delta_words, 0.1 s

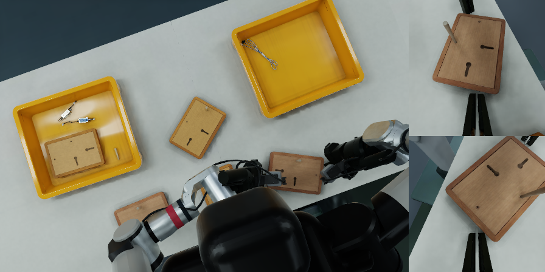R 391 1274 -33, -35 90 -26, -61 0 79, 0. L 180 1273 -71, 61 79 7, 10 1 -99, 0. Camera 1294, -1 100 5, 100 1 0

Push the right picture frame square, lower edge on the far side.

R left 9 away 22 ccw 7 L right 7 near 20 tipaway 0
